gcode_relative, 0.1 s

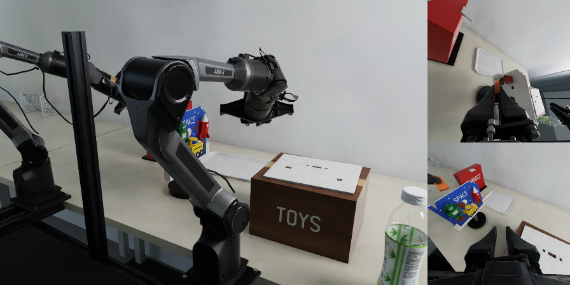R 264 -224 265, 67 47 -58, 57 -82 -1, 21. L 295 139 250, 75 -40 -52, 2 -77 63, 7. Camera -507 -614 491, 79 52 -31, 55 -84 0

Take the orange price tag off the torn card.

T2 G91 G1 X-3.3 Y9.9 Z-11.0 A-1.3 B-0.3 C2.2 S0.0
